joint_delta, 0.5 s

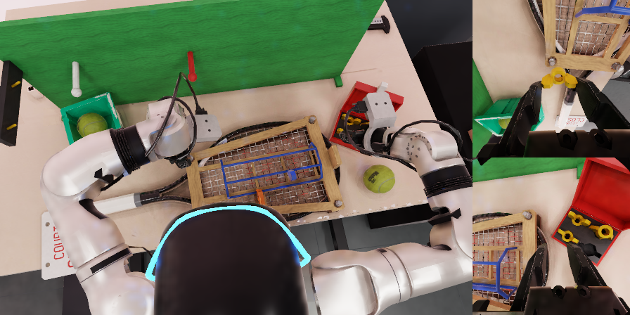R joints -21 -89 15 4 97 56 3, 284 -290 78, 51 18 -84, 7 -98 -17, 30. L joints -101 45 -82 -7 -39 82 -60, 270 87 103, -1 -1 -100, -98 -20 2, 45. Camera 59 -4 692, 31 -4 -95, -11 -99 0

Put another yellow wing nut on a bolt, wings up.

R535518456493469494431499 L470502467524436483546455
